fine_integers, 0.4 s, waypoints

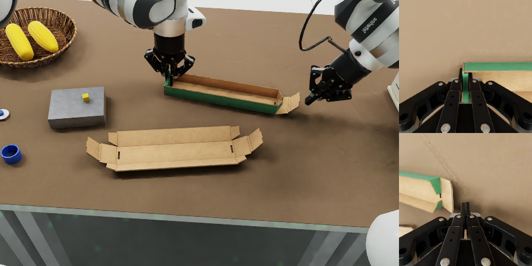R 484 -304 44, 8 47 -88, -15 -86 -48, 2. L 565 56 16, 1 1 -100, -20 -98 -1, 9. Camera -246 -17 721, 66 -1 -75, 3 -100 4
48430,-30385,4445,-26340,2293,-519,202,56522,5585,1560,-31194,3095,-129,948

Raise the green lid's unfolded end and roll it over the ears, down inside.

49426,-27689,2013,-26469,2218,-520,2431,56509,5596,1572,-31212,3089,-113,0
